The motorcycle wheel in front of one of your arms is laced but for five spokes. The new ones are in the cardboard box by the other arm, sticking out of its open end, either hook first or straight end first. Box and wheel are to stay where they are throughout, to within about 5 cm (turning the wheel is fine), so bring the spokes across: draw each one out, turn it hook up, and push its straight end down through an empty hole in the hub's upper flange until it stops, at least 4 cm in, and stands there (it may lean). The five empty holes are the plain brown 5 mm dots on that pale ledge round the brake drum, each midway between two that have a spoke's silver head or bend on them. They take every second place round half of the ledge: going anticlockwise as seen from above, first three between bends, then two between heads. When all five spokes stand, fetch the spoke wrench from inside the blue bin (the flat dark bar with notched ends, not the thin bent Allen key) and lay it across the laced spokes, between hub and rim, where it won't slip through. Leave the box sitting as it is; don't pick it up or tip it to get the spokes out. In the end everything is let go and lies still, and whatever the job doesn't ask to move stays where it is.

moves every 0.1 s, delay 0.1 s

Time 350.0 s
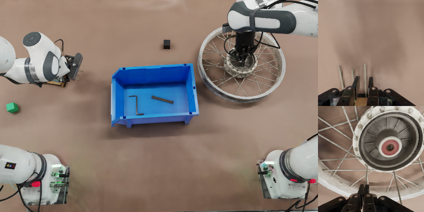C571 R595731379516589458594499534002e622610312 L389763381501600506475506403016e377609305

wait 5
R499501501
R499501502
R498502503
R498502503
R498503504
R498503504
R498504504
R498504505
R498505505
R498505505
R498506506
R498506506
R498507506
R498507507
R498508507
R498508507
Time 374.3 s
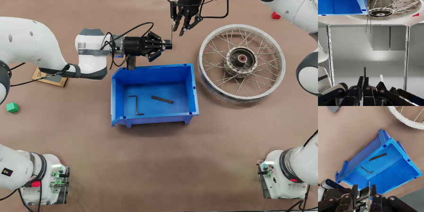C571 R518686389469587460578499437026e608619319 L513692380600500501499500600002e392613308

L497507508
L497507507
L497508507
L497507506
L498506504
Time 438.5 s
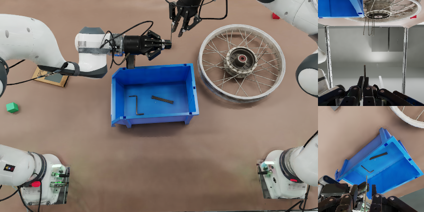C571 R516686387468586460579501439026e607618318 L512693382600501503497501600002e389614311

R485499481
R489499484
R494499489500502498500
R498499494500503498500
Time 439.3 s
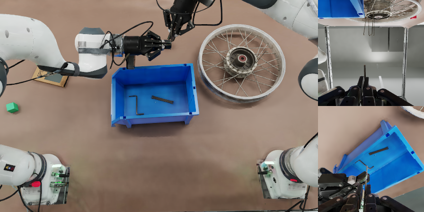C571 R512686382469586460579501439002e607617315 L512694382600501503497500600001e389614311

hold
hold
hold
hold
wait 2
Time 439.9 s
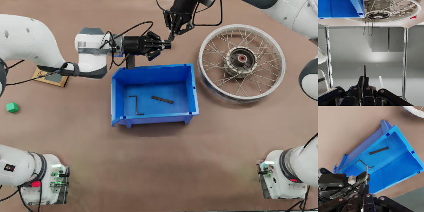C571 R512685382468586461579501439002e607617315 L512693382600501503497500600002e389614310

hold
L500500500500500500515
L500500501500500500515
L500500501500500500514
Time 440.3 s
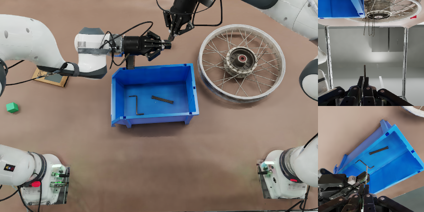C571 R512686381468586461578500438002e607616315 L512693382600501503497500600013e389613310

hold
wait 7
L494501500
L487501500
L481501500
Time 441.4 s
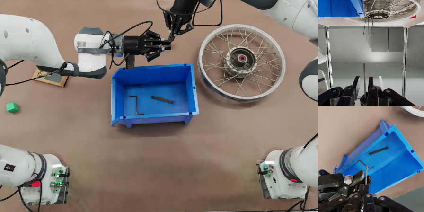C571 R512686381469587461578500437002e607616315 L511694382600502504496501600016e388613310

L477499498
L475497496
L475495494
L482495492501503499500
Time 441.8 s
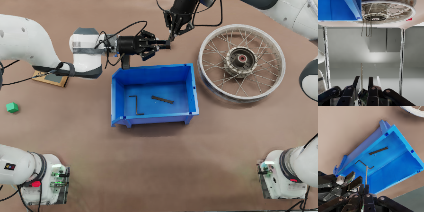C571 R512686381469587461578500438002e607616315 L505694384600501505495501600016e387612309

L489496491501503500500
L494497491501503500500
L497497492501504500500
L498497493501504500500
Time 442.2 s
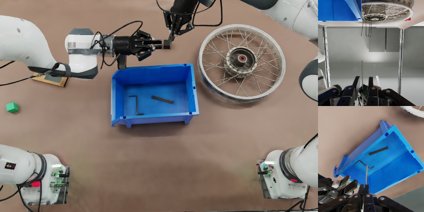C571 R512686381469587461578500438002e607616315 L503694383600501506494501600016e386611308

L498497493501504500500
L498497494501503500500
L498497494501503500500
R521509506499492499498 L478497494501503500500
R542518511499483499498 L459497493501503500500
R560526517499477499498 L439496493501503500500
R569531523499474499498 L427495492501503500500
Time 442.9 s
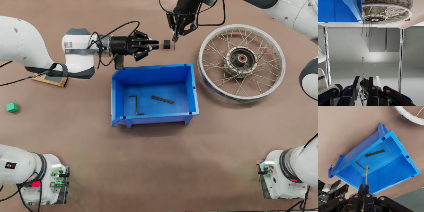C571 R520689382474587457586500449002e608617316 L495695384600501505495501600016e383610306

R570533525499473500498 L424494490501503500500
R567532524498472499498 L425494488500503500500
R565532522498472499498 L428494487500503500500
R564531522499472499498 L430495487500503500500
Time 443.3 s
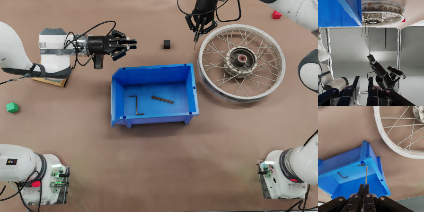C571 R543698389487586451597500475002e611620322 L472694384600501506494500600016e377607302

R564530522499472499498 L430495487500503500500
R566530522499472499498 L430495488499503500500
R567529522499472499498 L430495489499503500500
R567529522499472499498 L431495490499503500500
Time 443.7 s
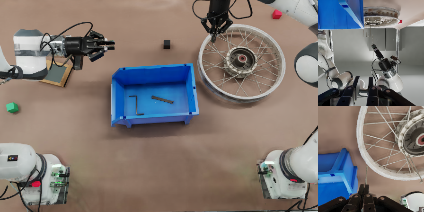C571 R565708396504586450600500508002e613624327 L447694382600500506494499600016e371605298

R566530521498473499498 L431495490499503500500
R564531519498474499498 L431496490499503501500
R546536511498482499498 L453496491499503501500
R529541504499489499498 L475497492499503501500
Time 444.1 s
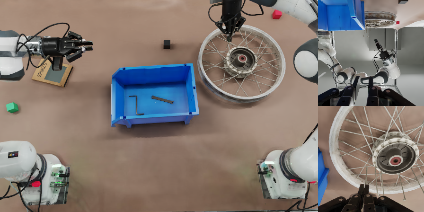C571 R583717401515585450595501531002e614627330 L428693382600500507493500600016e367605297

R514538500500494499498 L494497492500504501500
R507533498500496499498 L503497491500505501500
R505521499 L503497491500505501500
R504512500 L503498492500505501500
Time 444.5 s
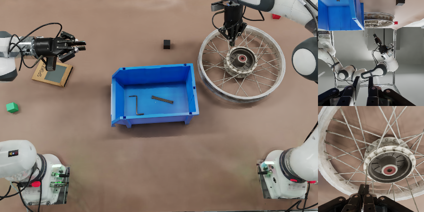C571 R584725401517585450594501534002e615628332 L427693382600500507493500600016e366605297

R504506501 L502498492500505501500
R504504501 L502498492500504501500
R504504501 L502499492500504501500
R504504501 L502499492500504501500
R504504501 L502499492500504501500
R504504501 L502499492500504501500
